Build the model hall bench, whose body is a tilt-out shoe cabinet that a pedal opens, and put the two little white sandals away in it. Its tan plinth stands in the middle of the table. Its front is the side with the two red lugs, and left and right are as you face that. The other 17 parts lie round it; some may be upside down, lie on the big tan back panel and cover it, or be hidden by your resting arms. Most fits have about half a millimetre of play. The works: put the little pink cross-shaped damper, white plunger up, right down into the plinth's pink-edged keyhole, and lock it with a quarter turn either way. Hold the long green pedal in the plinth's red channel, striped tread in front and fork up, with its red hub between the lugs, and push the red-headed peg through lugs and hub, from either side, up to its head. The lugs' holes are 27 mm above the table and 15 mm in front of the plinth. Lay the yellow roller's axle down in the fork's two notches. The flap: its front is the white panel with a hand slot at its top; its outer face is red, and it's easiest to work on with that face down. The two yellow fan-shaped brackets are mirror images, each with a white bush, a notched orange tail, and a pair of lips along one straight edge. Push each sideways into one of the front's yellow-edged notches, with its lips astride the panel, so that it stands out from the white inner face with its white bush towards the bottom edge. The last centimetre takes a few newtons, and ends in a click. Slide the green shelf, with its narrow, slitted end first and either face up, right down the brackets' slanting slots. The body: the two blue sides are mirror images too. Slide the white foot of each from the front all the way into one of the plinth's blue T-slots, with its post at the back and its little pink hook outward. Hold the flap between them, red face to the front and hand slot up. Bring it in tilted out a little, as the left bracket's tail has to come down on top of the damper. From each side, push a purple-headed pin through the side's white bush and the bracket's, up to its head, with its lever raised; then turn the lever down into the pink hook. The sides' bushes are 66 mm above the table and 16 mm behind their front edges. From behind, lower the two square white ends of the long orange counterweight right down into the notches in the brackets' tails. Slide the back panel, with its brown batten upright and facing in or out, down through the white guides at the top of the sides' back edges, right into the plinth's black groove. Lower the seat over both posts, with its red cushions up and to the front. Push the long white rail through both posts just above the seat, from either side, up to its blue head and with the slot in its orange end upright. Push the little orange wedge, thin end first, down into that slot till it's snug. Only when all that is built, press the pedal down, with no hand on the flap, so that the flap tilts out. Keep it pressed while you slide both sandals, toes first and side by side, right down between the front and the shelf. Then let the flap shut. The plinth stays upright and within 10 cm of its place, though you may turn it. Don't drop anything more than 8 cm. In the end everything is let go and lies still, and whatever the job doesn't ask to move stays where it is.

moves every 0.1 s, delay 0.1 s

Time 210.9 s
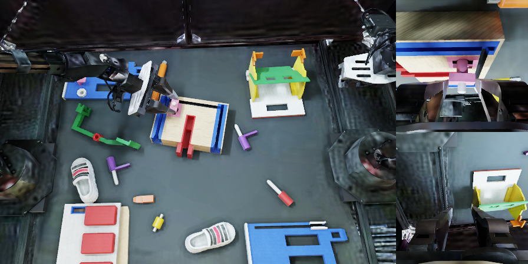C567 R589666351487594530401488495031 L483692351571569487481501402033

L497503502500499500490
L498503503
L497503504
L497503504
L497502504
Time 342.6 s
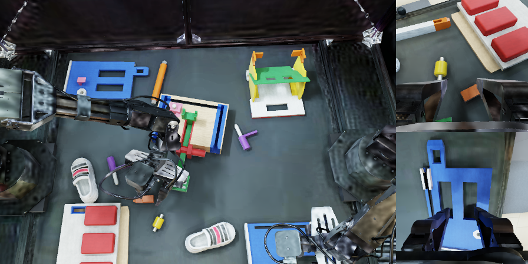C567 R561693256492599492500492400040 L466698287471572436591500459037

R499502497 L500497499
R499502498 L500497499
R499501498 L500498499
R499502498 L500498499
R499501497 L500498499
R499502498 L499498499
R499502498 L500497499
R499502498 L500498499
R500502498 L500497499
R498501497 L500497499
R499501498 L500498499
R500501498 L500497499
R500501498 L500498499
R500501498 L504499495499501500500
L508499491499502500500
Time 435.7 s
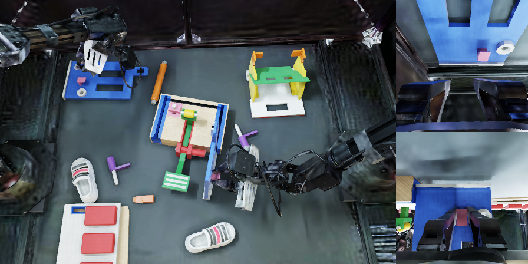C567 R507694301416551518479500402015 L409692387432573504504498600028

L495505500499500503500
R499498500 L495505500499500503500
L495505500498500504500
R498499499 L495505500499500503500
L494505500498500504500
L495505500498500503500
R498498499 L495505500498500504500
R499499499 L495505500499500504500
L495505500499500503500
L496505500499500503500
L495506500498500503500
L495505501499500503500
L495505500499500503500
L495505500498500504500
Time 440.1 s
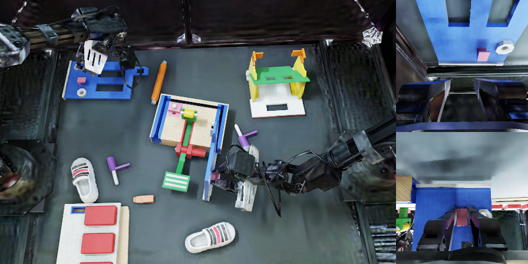C567 R507695301416551517480500402015 L409691386432573504504499600028

L496505501499500503500
L495506501499500503500
L495505501499500503500
L495505501499500503500
L496505500498500504500
L496505501499500503500
L495505501499500503500
L496505500499500503500
L495506501498500503500
L495505500498500503500
L495505500499500503500
L495506500499500503500
R502502499 L495505500499500503500
R503503499 L495505500498500504500
R503504500 L495505500498500503500
R504506500 L494505500498500504500
R503504500 L495505500498500504500
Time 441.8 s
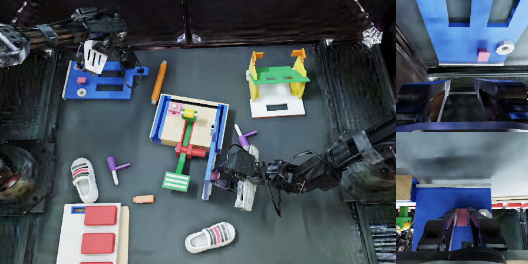C567 R506694301415550518479499402015 L410692387432573504504498600028

R503505502 L495505500498500503500
R503505501 L495505501499500503500
R503505501 L495506500499500503500
R503504501 L496505500499500503500
R503505501 L494505500498500504500
R503505501 L495505500498500504500
R503504501 L495505500498500503500
R503505501 L496505500499500503500
R503504501 L496505500499500503500
R503505501 L495505501499500503500
R503504501 L496505500499500503500
R503504501 L495505500498500503500
R503504501 L495505501499500503500
R503505501 L495505500499500503500
R503504500 L495505501499500503500
R503505501 L495504501498500503500
R503504501 L495505500498500503500
R503504501 L495505500499500503500
R503505501 L495505500499500503500
R503504501 L494505500498500504500
R503504501 L494505500498500504500
R503504500 L495505500499499503500
R502504501 L495505500499500503500
R503505501 L495505501499500503500
R503504501 L495505500498500503500
R502504501 L495505500498500503500
R505507500 L495505500499500503500
R507509500 L495505500499500504500
R508511500501501498490 L495505500498500504500
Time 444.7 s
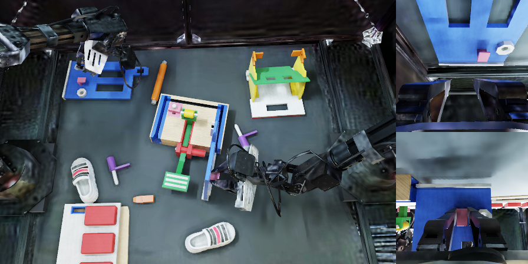C567 R506694301415549517480499402015 L410692387432574504504498600028

R508511500 L495505500498500504500
R507510499 L495505500498500503500
R505507499 L496505500499500503500
R503503500500499499490 L495505500499500503500
R503503499 L495505501499500503500
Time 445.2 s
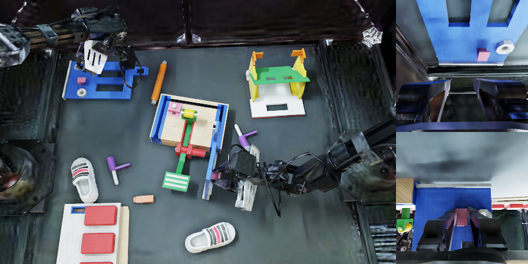C567 R507695301415550519478499402015 L409691387432573504504498600028

R504504499 L495506500499500503500
R503504500 L495505500498500503500
R503503500 L495505500498500504500
R504504501 L494505500499500504500
R504504500 L495505500499500503500
R503503500 L495505501498500503500
R504504501 L495505500498500504500
R504504501 L495505500499500503500
R503503500 L495505500499499503500
R504504501 L496505500499500503500
R504504501 L495505501499500503500
R504503500 L495505500498500503500
R504504501 L495505500498500503500
R503503501 L495505500498500503500
R503503501 L495505500499500503500
R504504501 L495504501499500503500
R503503501 L495505500499500503500
R504503501 L495505499498500504500
R504504501 L495505501499500503500
R503503501 L495505500499500504500
R503503501 L495505500499500503500
R504504500 L495505500498500503500
R504504501 L495505500498500504500
R504504501 L495505500499500503500
R506506503501500498490 L495505500499499503500
R510508504501500497490 L495505500498500503500
R510508506500501497490 L495505500498500503500
R508505508 L495505500499500503500
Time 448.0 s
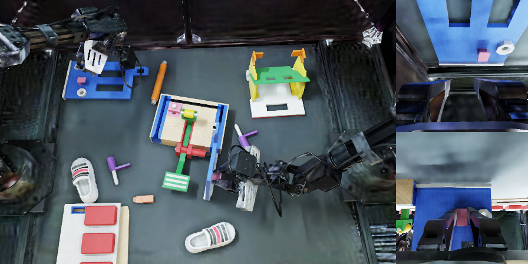C567 R508696301415550518479500402015 L410692387432573504504498600028

R507504508 L495505500499500503500
R507504509 L495505500498500504500
R508505508 L495505500499500504500
R507504508 L495506500498500504500
R504502505500501499490 L495505500498500503500
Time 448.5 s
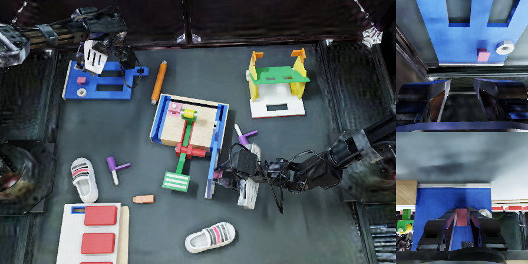C567 R508696302415550517481500402015 L410692387432573504504498600028

R501500504 L494505500498499503500
R502500503 L495505500499500503500
R502501504 L495505500499500504500
R502501504 L494505500498500504500
R502501504 L495506500499500503500
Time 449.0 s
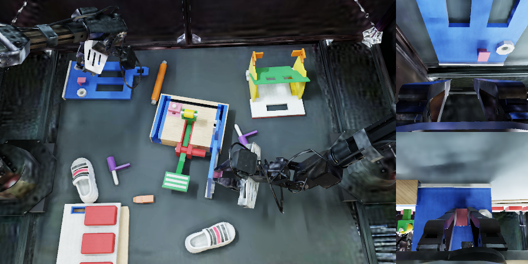C567 R508696302416551517480500402015 L410692387432573504504498600028

R502501504 L495505500499500503500
R502501503 L495505500499500503500
R502501504 L495505500498500504500
R502502504 L494505500498500504500
R502501504 L495505500498500504500
R502501504 L495505501499500503500
R502501504 L495505500499500503500
R502501504 L496506501499500503500
R502502503 L495506500498500503500
R502501504 L495505500499500503500
R502501504 L495505500499500503500
R502501503 L494505500498500504500
R502502504 L495505500499500503500
R502502504 L495505500499500503500
R502501503 L495505500498500503500
R502501504 L495505500498500504500
R502501504 L495505500499499503500
R502501504 L495504500499500503500
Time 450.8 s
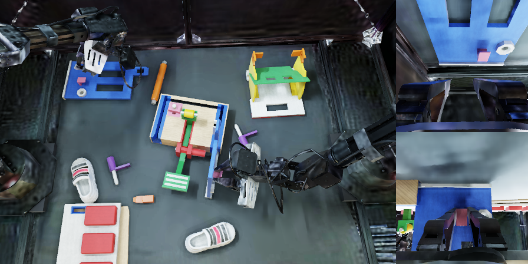C567 R508696302416551517480500402015 L410692387432573504504498600028

R502501504 L495505500499500503500
R502500504 L495505500498500503500
R503502504 L495505500498500503500
R504502505 L494505500498500504500
R506503507 L495505500499500504500
R506504506 L495505500499500503500
R506503506 L495505501499500503500
R505506505 L495505500498500504500
R506509505500502498490 L495505500498500504500
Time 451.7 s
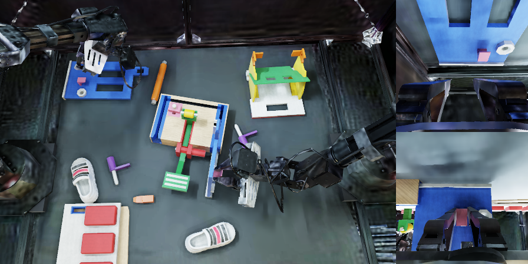C567 R508696303415550517481501402015 L410692387432573504504498600028

R506509505500502497490 L495505500498500503500
R507511505501501497490 L495505500499500503500
R506508504 L496505501499500503500
R506505503 L495505500499500503500
R503502502499501499490 L495505500498500503500
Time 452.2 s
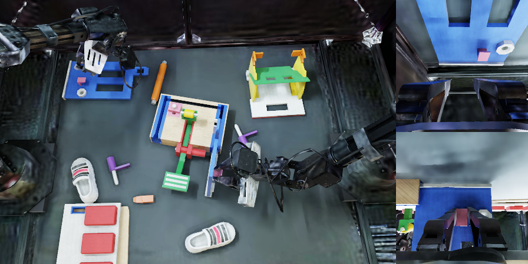C567 R508696303415550517481501402015 L409691387432573504504498600028

R500500501 L495505500499500503500
L495505500499500504500
R501502501 L495505500499499503500
R501502500 L495505500498500503500
R502502501 L495505500498500503500
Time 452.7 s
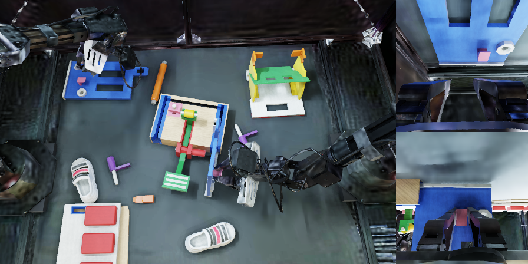C567 R508696303416551518480500402015 L410692387432573504504498600028

R501502501 L495505500498500503500
R502502501 L495505500499500503500
R502502501 L494505501499500504500
R502502500 L495505500499500504500
R502502501 L495505500499500503500
R501502500 L495505500498500503500
L495505500498500504500
L495505500499500503500
R502502501 L495505500499500503500
R502502501 L495505500498500503500
R501501501 L495505500498500504500
R501502500 L495505500498500504500
L495504500499500503500
R502502501 L495505500499500503500
R502502500 L496505501499500503500
R501502501 L495505500498500503500
R502502500 L495504500499500503500
R502502501 L495505500499500503500
L495505500498500504500
R502502500 L495505500498500503500
R502502500 L494505500498500504500
R505506504 L495505501499500503500
R508509507501501498490 L495505500499500503500
R509508510 L495505500499500503500
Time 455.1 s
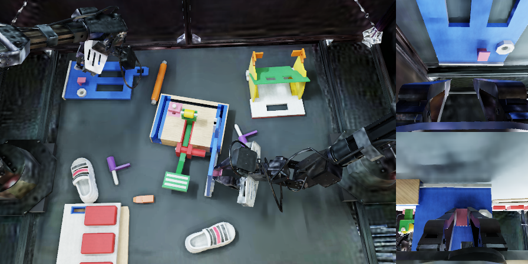C567 R508696303415550517480500402015 L410691387432573504504498600028

R508504513500501498490 L495505500499500503500
R508504517 L495505500498500504500
R508504519 L495505500498500504500
R507505517500503498490 L495505500499500503500
R507506514500503498490 L495505501499500503500
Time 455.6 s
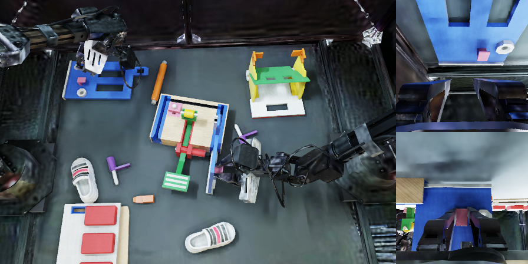C567 R509695305415550516482501402015 L409691387432573504504498600028

R507505513499503498490 L495505500498500503500
R504503511499503499490 L495504500499500504500
R501501510499503500490 L495505500498500504500
R502502510 L495505500498500504500
R502502510 L495505501499500503500
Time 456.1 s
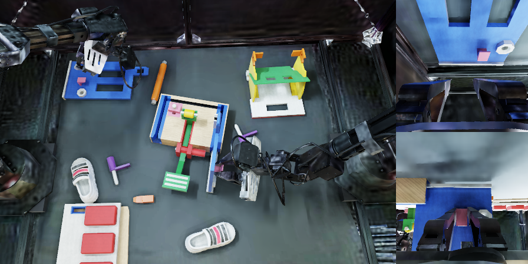C567 R509695306415550515482500402015 L409691387432573504504498600028

R502502510 L496505501499500503500
R503503510 L496506501499500503500
R502502509 L496505500499500503500
R503502510 L495505500498500503500
R503503509 L495505501499500503500
R503502509 L496505500499500503500
R503503509 L496505500499500503500
R503503509 L495506500498500503500
R503503509 L495505500499500503500
R503502509 L495505500499500503500
R503503509 L495505500498500503500
R502501509 L495505500498500503500
R503503509 L495505500499500504500
R502502508 L494505500499499504500
R503503508 L495505500498500503500
R503503508 L495505500498500503500
R503503508 L495505500498500503500
R503503508 L495505500499500503500
R503503507 L495505500499500503500
R503502507 L495505500498500503500
R503502508 L495505500498500504500
R503503508 L495505500499500503500
R503502508 L495505500499500503500
R506504508500502499490 L495506500498500503500
R510507509500503497490 L495505500498500504500
R509506505500502498490 L494505500499499504500
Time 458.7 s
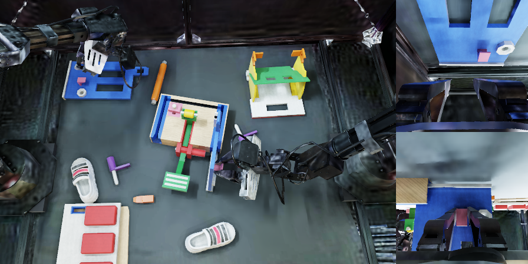C567 R509695307415550516482500402015 L410692387432574504504498600028

R509505503 L495505500499500503500
R505505505 L495505500499500503500
R502505505 L495505500498500503500
R501506506 L495505500498500503500
R501506506 L495505500498500504500
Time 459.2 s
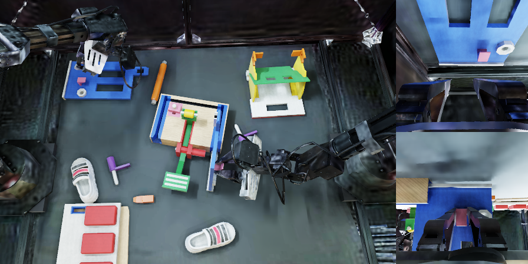C567 R509695307415550516481500402015 L410692387432573504504498600028

R503505505 L495505500499500503500
R507505504 L495505500499500504500
R507505504 L495505500498500504500
R504503504 L495504500499500503500
R501501503500501500490 L495505500499500503500
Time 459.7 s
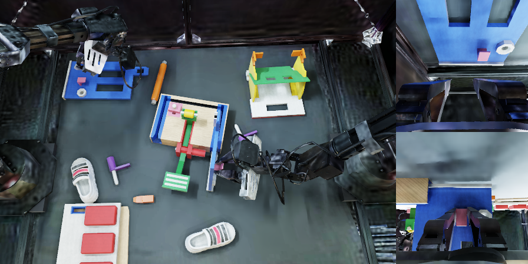C567 R509695307415550517481500402015 L409691387432573504504498600028

R502502504 L495505500498500503500
R502502504 L495505500498500503500
R502502504 L495505500499500503500
R502502504 L495505500499500503500
R502502504 L495505500499499503500
R502502504 L494505500498500504500
R502501504 L494505500498500504500
R502502504 L495505500499500503500
R502502504 L495505500499500503500
R502502504 L495505501499500503500
R502502504 L495505500498500504500
R502502504 L494505500498499504500
R502502504 L495504500498500503500
R502503504 L496505500499500503500
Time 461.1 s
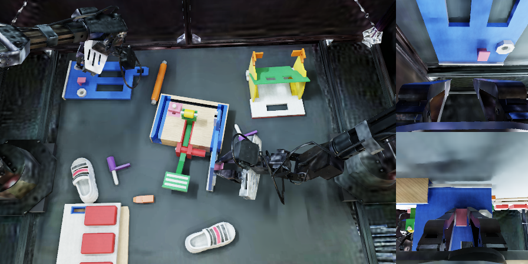C567 R509695307415550517481500402015 L409691387432573504504498600028

R501501504 L495505501499500503500
R502502504 L495506500499500503500
R501501504 L495505500498500503500
R502503504 L495505500498500503500
R502502504 L495505500498500504500
R502502504 L495505501499500503500
R502502504 L495505500499500503500
R502503503 L495505501499500503500
R502503504 L495505500498500503500
R502502504 L495505501499500504500
R502502503 L495505500499500504500
R502501505 L495505500499500503500
R502500505 L495505500498500503500
R501499505 L495505500498500503500
R501498505 L495505500499500503500
R501500505501501499490 L495505500499500503500
R501503505 L495505500498500504500
R502505504 L495505500498500504500
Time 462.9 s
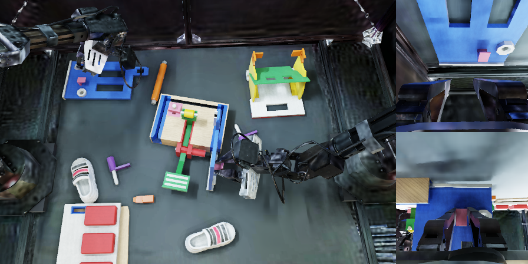C567 R509695307415550516481500402015 L410692387432574504504498600028

R501506504 L495505500498500504500
R501507505 L495505501499500503500
R502508504 L495506501499500503500
R502505505 L496505500499500503500
R502502505 L495506500498500503500
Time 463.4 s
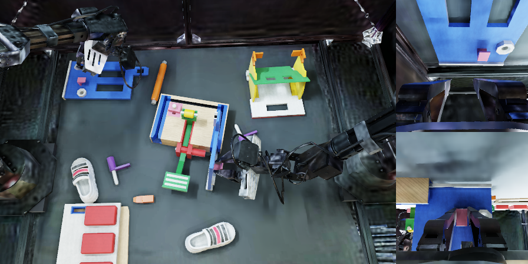C567 R509695307415549517481501402015 L409691387432573504504498600028

R502502504 L495505500498500503500
R502501504 L495505500499500503500
R502500503 L495506500499500504500
R501500502 L495506500498500503500
R501501502 L495505500498500503500
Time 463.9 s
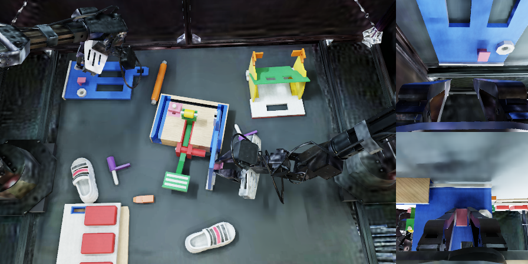C567 R509695308415550517481501402015 L410692387432573504504498600028

R501501501 L496505500499500503500
L495504501499499503500
R502501501 L495506500498500503500
R502501501 L495505500498500503500
L495505500498500504500
R502502500 L494505500499499504500
R502501500 L495505501499500503500
R502502501 L495505501499500503500
R502501501 L495505501499500503500
R502501500 L496505500498500503500
L495505500498500503500
R502502501 L495505500499500503500
R502501501 L495505500499500504500
L495505501499500504500
R502502501 L495505501499500503500
L495505500498500503500
L494505500498500504500
R502501501 L495505500499500503500
R502501501 L495505500499500503500
R502501501 L495505501499500503500
L495505500498500504500
R502501501 L495505500498500504500
R502501501 L495505500499500503500
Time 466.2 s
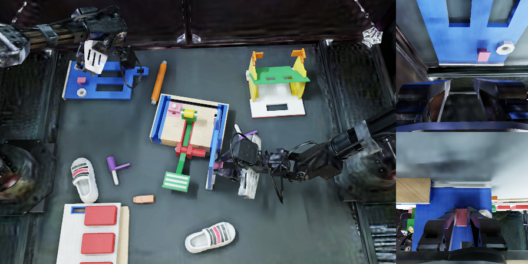C567 R509695308415550518480501402015 L409691387432573504504498600028

R502501501 L495505501499500503500
R502502500 L495505501499500503500
R504503503 L495505500498500503500
R506505503500500498490 L495505500499500503500
R506505504 L495505500499500503500
R506504505 L495505500499500503500
R505504505 L495505500498500504500
R502502504 L495505500498500504500
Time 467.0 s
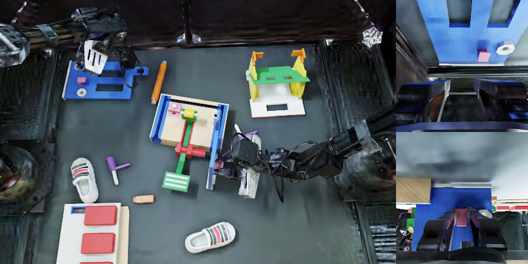C567 R509695308415550517481501402015 L410692387432574504504498600028

R499500503499501500490 L495505500498500504500
R500500503 L495505500499500503500
R500500503 L495506501499500503500
R500500503 L496505500499500503500
R501501503 L495505500498500503500
